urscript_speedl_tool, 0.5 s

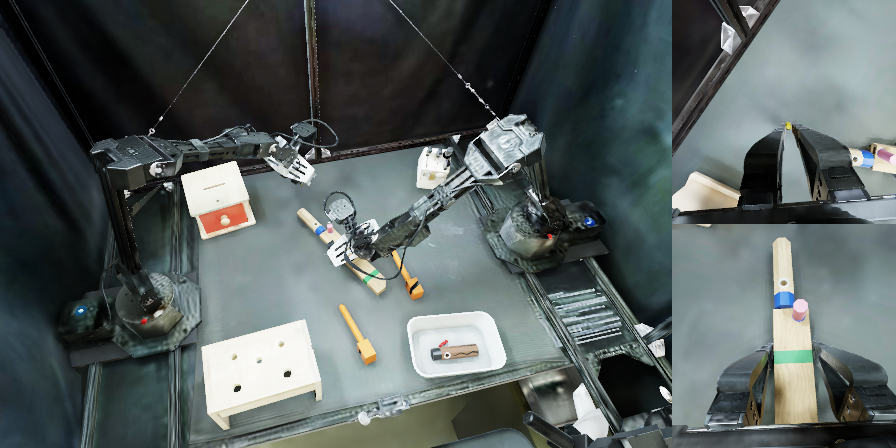R -4 884 623, -44 71 55, 77 -1 64, 41. L -106 827 795, 29 89 37, 78 1 -62, 6. Camera 905, -1 79 61, 100 1 0

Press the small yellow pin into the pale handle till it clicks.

speedl(in_tool([0.000, 0.000, 0.000, 0.00, 0.00, 0.00]), a=5) # right
rq_move(148) # right
speedl(in_tool([-0.062, 0.114, -0.030, -0.33, 0.01, 0.58]), a=5) # left
rq_move(255) # left
